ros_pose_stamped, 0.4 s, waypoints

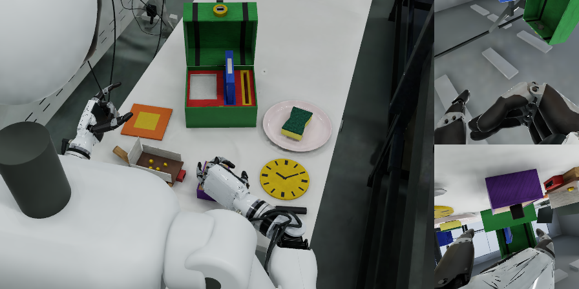R 373 -141 73, 92 21 -34, -13 96 24, 95, tips 10 75 188, 11 192 199, -6 116 148, -24 121 145, -43 126 152. L 464 119 162, 44 -69 57, 84 55 3, 96, tips 34 76 185, 36 194 196, 43 120 148, 60 122 142, 74 130 132. Camera -249 -266 938, 62 13 -77, 21 -98 0
right_pose: {position: {x: 0.3729, y: -0.1405, z: 0.0727}, orientation: {x: 0.017, y: 0.819, z: 0.137, w: 0.557}}
right_gripper: {position: 0.0950}
right_thumb: {thumb_x: 0.0099, thumb_y: 0.0752, thumb_z: 0.1876}
right_index: {index_x: 0.0112, index_y: 0.1916, index_z: 0.1991}
right_middle: {middle_x: -0.0064, middle_y: 0.1162, middle_z: 0.1482}
right_ring: {ring_x: -0.0239, ring_y: 0.1209, ring_z: 0.1450}
right_little: {little_x: -0.0425, little_y: 0.1257, little_z: 0.1515}
left_pose: {position: {x: 0.4639, y: 0.1187, z: 0.1618}, orientation: {x: 0.231, y: 0.400, z: -0.416, w: 0.783}}
left_gripper: {position: 0.0960}
left_thumb: {thumb_x: 0.0342, thumb_y: 0.0756, thumb_z: 0.1849}
left_index: {index_x: 0.0365, index_y: 0.1935, index_z: 0.1963}
left_middle: {middle_x: 0.0430, middle_y: 0.1200, middle_z: 0.1484}
left_ring: {ring_x: 0.0602, ring_y: 0.1216, ring_z: 0.1421}
left_little: {little_x: 0.0744, little_y: 0.1301, little_z: 0.1317}

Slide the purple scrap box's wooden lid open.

right_pose: {position: {x: 0.2950, y: -0.1350, z: 0.0355}, orientation: {x: -0.078, y: 0.840, z: 0.131, w: 0.521}}
